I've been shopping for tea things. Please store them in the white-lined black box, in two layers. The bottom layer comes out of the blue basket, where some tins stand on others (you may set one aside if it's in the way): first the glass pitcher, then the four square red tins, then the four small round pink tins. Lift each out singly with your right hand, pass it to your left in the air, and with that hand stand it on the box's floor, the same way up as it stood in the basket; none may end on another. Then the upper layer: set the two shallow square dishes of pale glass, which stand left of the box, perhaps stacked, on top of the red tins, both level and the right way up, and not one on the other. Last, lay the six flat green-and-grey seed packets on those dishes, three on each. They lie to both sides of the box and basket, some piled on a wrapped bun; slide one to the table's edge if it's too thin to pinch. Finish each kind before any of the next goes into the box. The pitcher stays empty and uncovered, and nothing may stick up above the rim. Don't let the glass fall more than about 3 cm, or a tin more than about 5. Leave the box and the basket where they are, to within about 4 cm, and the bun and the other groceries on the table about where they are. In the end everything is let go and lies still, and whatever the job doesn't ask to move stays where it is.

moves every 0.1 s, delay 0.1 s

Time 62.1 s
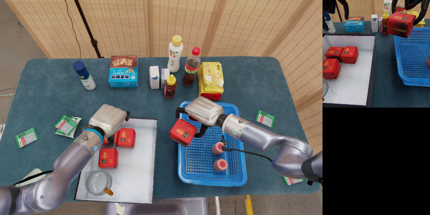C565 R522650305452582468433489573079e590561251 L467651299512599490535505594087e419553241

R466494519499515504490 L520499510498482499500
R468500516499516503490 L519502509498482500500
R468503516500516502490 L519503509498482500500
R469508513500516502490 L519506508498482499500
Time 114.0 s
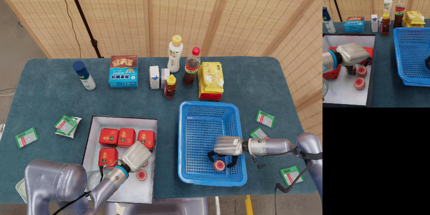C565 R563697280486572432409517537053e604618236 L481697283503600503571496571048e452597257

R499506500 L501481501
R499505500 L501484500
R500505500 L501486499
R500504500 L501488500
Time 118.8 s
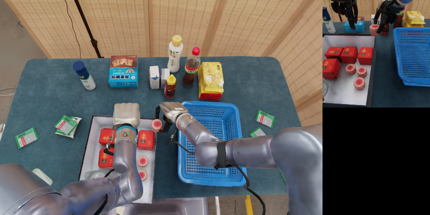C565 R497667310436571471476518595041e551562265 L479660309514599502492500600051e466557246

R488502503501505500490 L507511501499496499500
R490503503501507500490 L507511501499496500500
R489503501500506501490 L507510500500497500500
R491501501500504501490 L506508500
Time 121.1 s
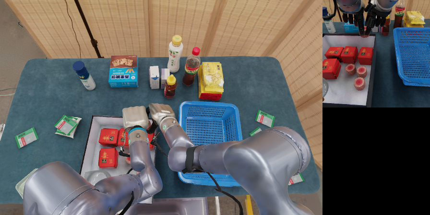C565 R488669310434571477485518597040e538563264 L484668310514599502486500599039e473566247

hold
hold
R499500500500500500522
R499500500500500500522
R500500500500500500519
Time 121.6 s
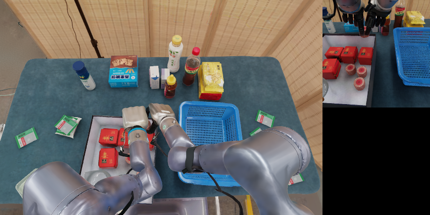C565 R488668310434571477485517597048e537563263 L484669310514599501486501599039e472566247

R502501500500501500507
R501502500500501500505
R501502499
R501502499
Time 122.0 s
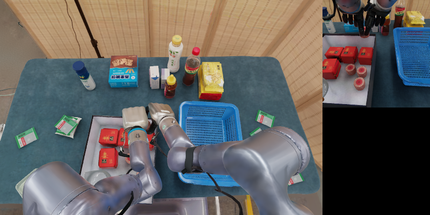C565 R488668311433571478485517597051e538563263 L484669310515599501486501599039e472565247

R509496500 L494500500
R516490501 L487500499
R526486504500501498500 L482500497500503501490
R533486504500501497500 L482499496500506501490
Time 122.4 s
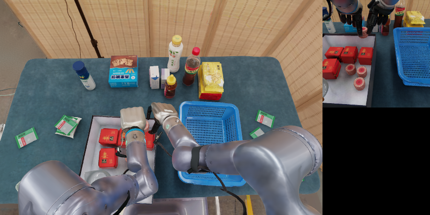C565 R493665311434572477485518597052e542560263 L481669309515599501488500599039e470565248

R531488504500502497500 L485500497500506501490
R533493503501503496500 L486501496500506501490
R535496501500503494500 L488501494500507501490
R539497501500504493500 L486501493500507501490
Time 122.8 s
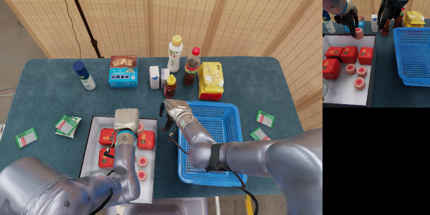C565 R506662311438576479489518598052e548555260 L476669307515599500498500600039e464563249

R538497501500504494500 L487501493500506501490
R538499500500504493500 L488502492500506501490
R539499500500504493500 L490502491500506500490
R523499500500503496500 L492501494500504500490
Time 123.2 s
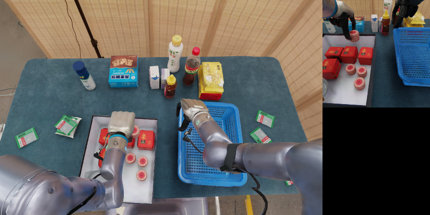C565 R519661312444580481495519598052e552552259 L473670304515599499507501600039e460563251

R524500500501503496500 L493501494500504501490
R532502499500503493500 L493502492500505501490
R540502500500504492500 L491503489500506500490
R538501499500504493500 L491504488500506500490
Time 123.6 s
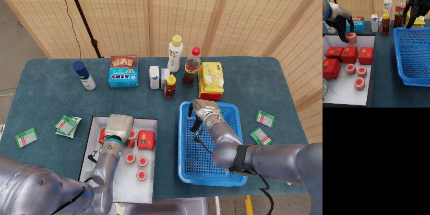C565 R533661311450585484501519598052e554550257 L471671300515599497515501599039e455564252

R538502499500504492500 L492504488500506501490
R538503500500505492500 L493504487500507500490
R538503499500505492500 L494504487500507500490e484507505
R539504498500505492500 L493505487500506501490
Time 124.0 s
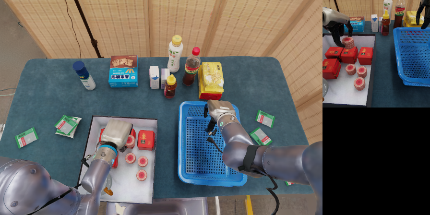C565 R545662311458590486507519598052e556550257 L469672296514599496525501597039e450566254

R539504498501505492500 L494505487500506500490
R539504498500504492500 L495506486500506500490
R539505498500504492500 L496507485500506500490
R538505499500504492500 L497507485500507500490
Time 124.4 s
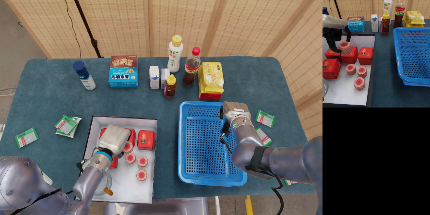C565 R562664310468594489516517597052e558551258 L467674290514599495535500594039e445570256

R538506499500504492500 L496508485499507501490
R537506499500504492500 L496508485499506501490
R538506498500504491500 L497508485500506500490
R538506498500505491500 L498509485500507500490
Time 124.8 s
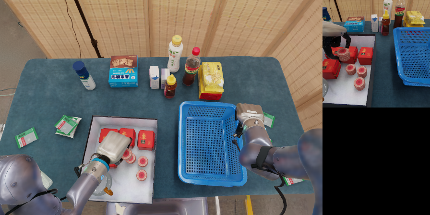C565 R575666310477597490522515596052e559554260 L467677285513599493543501590039e442573257

R538507498500505492500 L498509485500507500490
R538508498500504492500 L498509486500507500490
R538508498500504491500 L498509488500506500490
R538509498500504491500 L499509488500506500490
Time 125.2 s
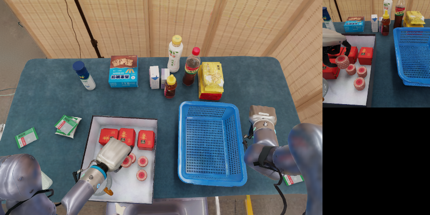C565 R592670310489599491530512595052e561560264 L466681279512599492553500585039e439580258

R537509498500504492500 L499509488500507500490
R537510497500505492500 L499510488500507501490
R537511497500505491500 L499511489500507501490
R535511497500504492500 L500511490499507500490
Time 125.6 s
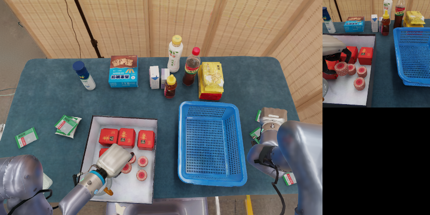C565 R604673309499600492536508593052e562567267 L466684275511599491560501580039e437584258

R534512497500504492500 L499513490500508500490
R534513497500504492500 L499515489500509500490
R523510497500503495500 L500511492499505500490
R519510497500502496500 L500512495500506500490
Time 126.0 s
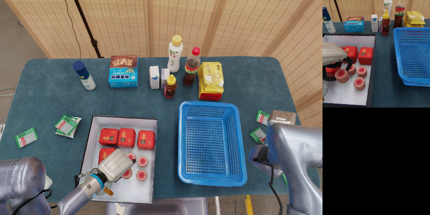C565 R617678309508599492542504591052e564577269 L467689271510599490569501572039e436589258

R519511499500502495500 L500514494500508500490e493511499
R515508497499502496500 L499512494499506501490e494508499
R511508498 L499511497500505501490
R510509500500501498500 L500513498500506500490
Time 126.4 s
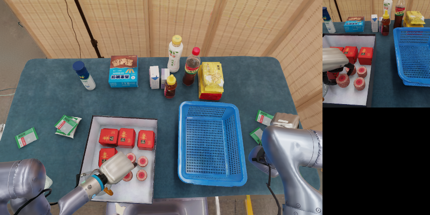C565 R622682308512599491544502590052e565583270 L467693269509599489575501566039e434592258

R509509498 L499512497499505500490
R505508499 L499510498
R504507499 L499509499
R503507499500500499500 L499509498
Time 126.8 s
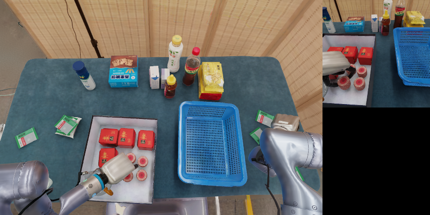C565 R625686308514599491545502589052e566587271 L467698269508599488579501561039e434596257

R502505499 L499506499
R501505500 L500506499
R502506500 L500507500
R502505500 L500506499
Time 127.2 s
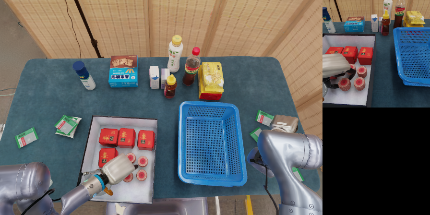C565 R625688308514599491545502590052e566589271 L467700269508599488579501561039e434598257

R501502499 L500503499
hold
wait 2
L500500500500500500521
L500500500500500500521
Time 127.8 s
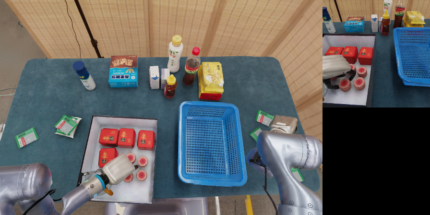C565 R625689308514599491545501589052e566590271 L467701269508599488579501562039e433599257

L500500500500500500517
L500500500500500500506
hold
hold
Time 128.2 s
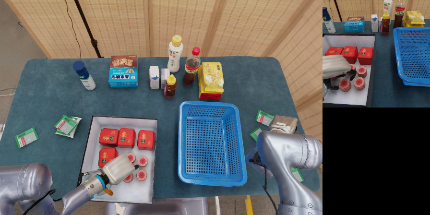C565 R625689308515599491545501589052e566591271 L467701269508599488579501562048e434598257

hold
L500489500
L500478500
L497463503501496500500
L494455505501492500500
L482456511501487500500
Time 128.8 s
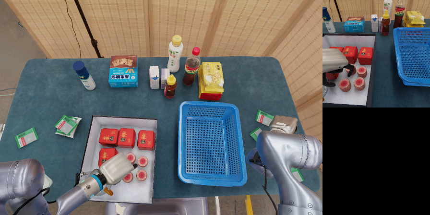C565 R625689308515599491545501589052e566591271 L466691268509599488576501565048e433590257

L471460516500483501500
L460466518500481501500
L456469518501482501500e477464486
L457477514501485501500e478472486
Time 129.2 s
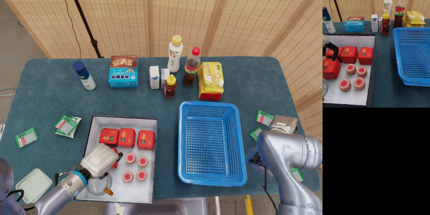C565 R625689308515599491545501589052e566591271 L452674275512599491557501582048e428573254

L462483510500487501500
L466486507500489501500
L479491505500493501500
L477493503500493500500
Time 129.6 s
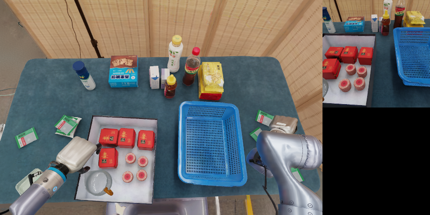C565 R625689308515599491545501589052e566591271 L439668279512599494543500590048e422565250

L471492503500491500500
L462490505500488501500
L477493503500493501500
L475495501500493501500
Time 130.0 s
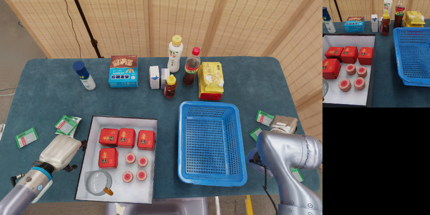C565 R625689308515599491545501589052e566591271 L428665280513599495532500595048e419561247

L469494500500490500500
L460493500500487501500
L476496500500492501500
L476498498500492501500
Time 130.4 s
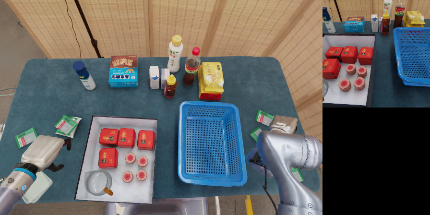C565 R625689308515599491545501589052e566591271 L417662280514599497519500598048e416559243

L469498497500489500500e488495490
L460497497500486501500e487495488
L462499496500486501500
L463501495500487501500
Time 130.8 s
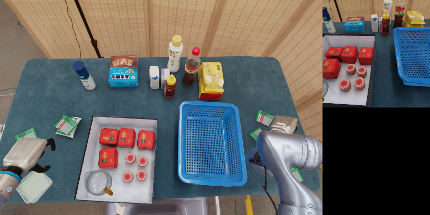C565 R625689308515599491545501589052e566591271 L406662279514599499504500600048e412558241

L466502494500488500500
L465505493500486500500
L464507491499485501500
L471508492499488500500
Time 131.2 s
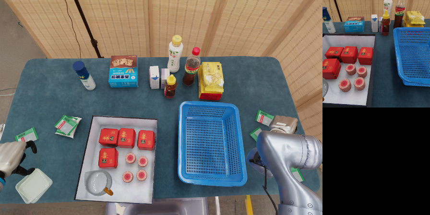C565 R625689308515599491545501589052e566591271 L390663276514599502482500598048e408560240

L473511492500488500500
L470515490500485500500
L477512491500488500500
L479515491499488500500
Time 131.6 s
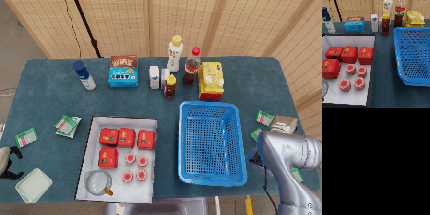C565 R625689308515599491545501589052e566591271 L380667273513599505467500594048e406565240

L477521491500484500500
L483517492499488500500
L489520492499488500500
L487524493500486500500
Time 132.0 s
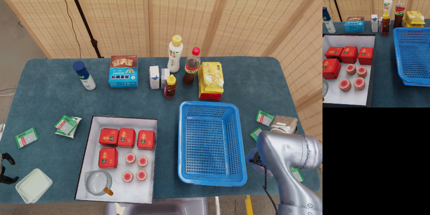C565 R625689308515599491545501589052e566591271 L371674270511599508448499585048e405572242

L492522492500489499500e496519503
L496518494500491500500e497516502
L497518496500491500500
L498518497500492499500
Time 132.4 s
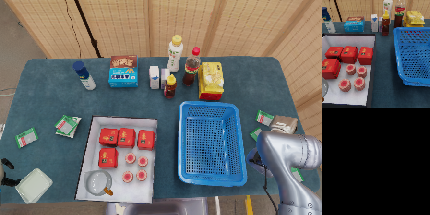C565 R625689308515599491545501589052e566591271 L369682267510599509436500577048e405578244

L498514497500494500500
L500512497499496500500
L501509499499497500500
L500508500
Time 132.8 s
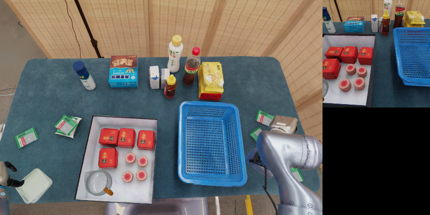C565 R625689308515599491545501589052e566591271 L368687266510599510430500572048e405584245

L501508500500498500500
L501508499
L500508499500498500500
L499504500
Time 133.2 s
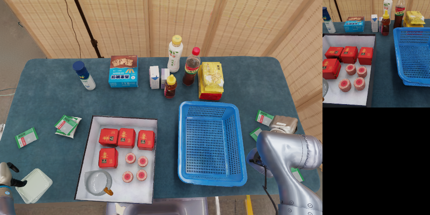C565 R625689308515599491545501589052e566591271 L368690266509599510428500570048e406586246

hold
hold
hold
L500508500500500500472
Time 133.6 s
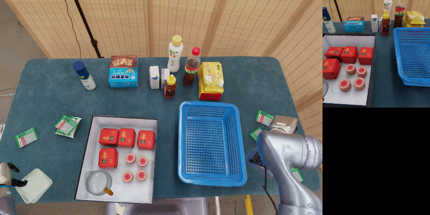C565 R626689308515599491545501589053e566591271 L368691266509599510428500569048e406588246

L500514500500500500472
L501511499500500499489
L500509499
L500509500
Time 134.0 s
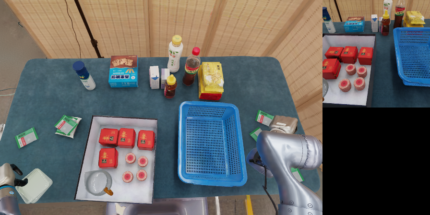C565 R626689308515599491545501589053e566591271 L368695266509599510428500569023e406591246

L501509500
L501507500
L501507499
L501506499
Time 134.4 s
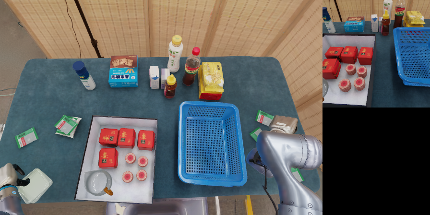C565 R626689308515599491545501589053e566591271 L368698267510599510428500569023e406594246

L500506499
L499506500
L500504499
hold
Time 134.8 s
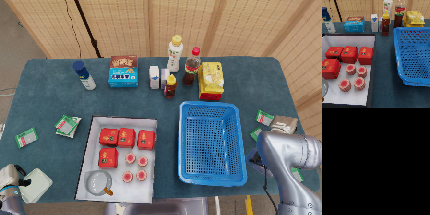C565 R626689308515599491545501589053e566591271 L368700267510599510428500569023e406596246

hold
hold
L500501500499500500477
L500501500499500500477
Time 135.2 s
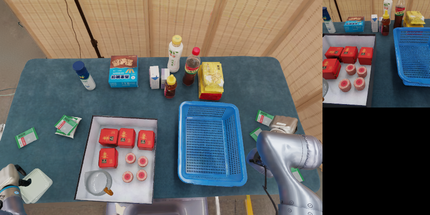C565 R626689308515599491545501589053e566591271 L368700266510599510428500569008e406596246

L501500501
L501499500
L500499501
L500493501
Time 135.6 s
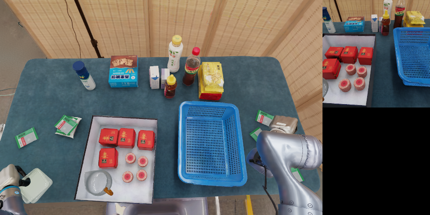C565 R626689308515599491545501589053e566591271 L368700266510599509428501569008e406595246

L500486501
L501478502501507501497
L502474503501515501497
L506474503501518501497
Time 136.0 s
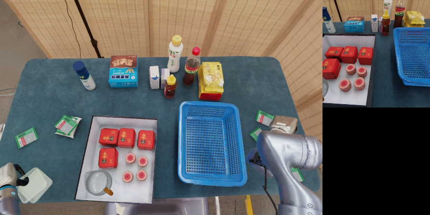C565 R626689308515599491545501589053e566591271 L370693267511599509436501577008e405590245

L510475503500517501497
L517476506500517501497
L520476509501517501497
L512485506501510500497
